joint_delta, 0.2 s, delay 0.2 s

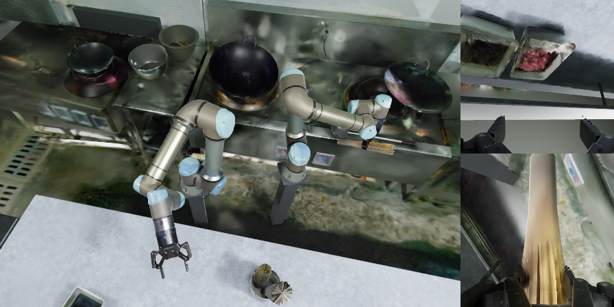R joints -10 -103 122 -114 -102 40, 8 -706 205, -20 -3 -98, 63 -77 -10, 47. L joints 232 -102 124 -167 -50 -21, -581 373 399, -88 -13 -46, 11 -99 7, 87. Camera -848 204 1561, 56 -8 -83, -14 -99 0

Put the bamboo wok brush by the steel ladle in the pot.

R336378593435424471460 L500500500500500500501
